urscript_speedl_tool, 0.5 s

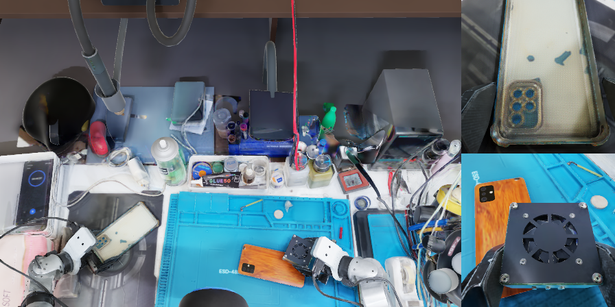R 149 992 230, -75 53 39, 46 0 89, 62. L -332 1027 262, 60 61 51, 65 -1 -76, 81. Camera 1043, -2 89 45, 100 2 0

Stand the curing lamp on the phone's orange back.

speedl(in_tool([0.000, -0.034, 0.002, 0.26, 0.01, -0.17]), a=5) # right
rq_move(191) # right
speedl(in_tool([0.000, 0.000, 0.000, 0.00, 0.00, 0.00]), a=5) # left
rq_move(129) # left
